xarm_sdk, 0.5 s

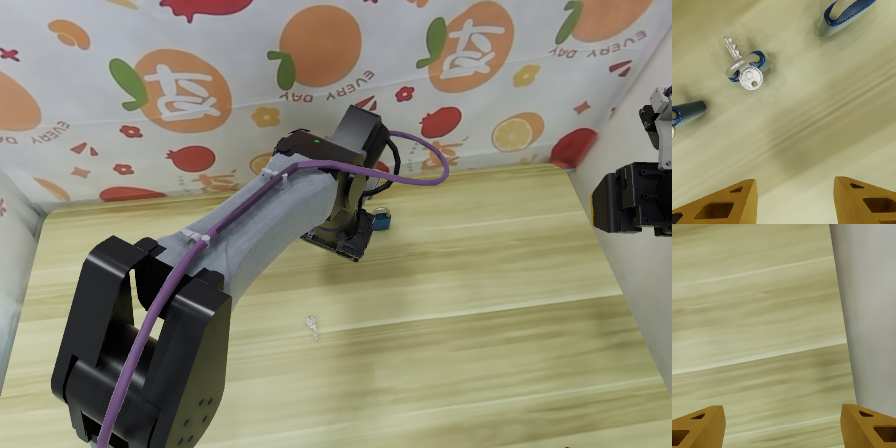R 265 -319 248, 41 -6 -91, -15 -99 0, 54. L 365 -4 85, 25 -8 -97, -50 -86 -6, 34. Camera 1 39 695, 54 -6 -84, -11 -99 0
right.set_servo_cartesian([264.9, -318.8, 248.3, 179.9, -24.4, -8.7])
right.set_gripper_position(493)
left.set_servo_cartesian([364.7, -3.6, 85.0, -176.5, -14.7, -31.0])
left.set_gripper_position(309)

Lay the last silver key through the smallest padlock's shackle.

right.set_servo_cartesian([265.1, -319.0, 248.3, 179.9, -24.4, -8.7])
right.set_gripper_position(500)
left.set_servo_cartesian([324.3, 9.1, 81.0, -173.1, -4.2, -87.9])
left.set_gripper_position(285)
